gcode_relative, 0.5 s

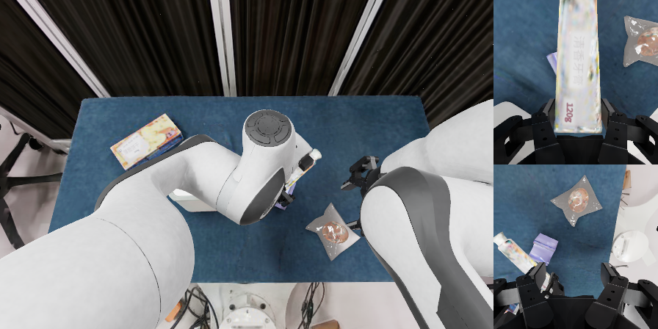R 351 -187 305, -1 21 -98, -100 -8 0, 66. L 417 -38 167, 1 -9 -100, -74 -67 5, 51. Camera 204 10 864, 37 2 -93, 5 -100 0

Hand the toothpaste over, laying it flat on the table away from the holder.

T1 G91 G1 X42.2 Y27.9 Z-16.9 A0.1 B-0.1 C0.0 S66.4
T2 G91 G1 X5.8 Y13.6 Z10.2 A-3.7 B-5.4 C-24.6 S11.3
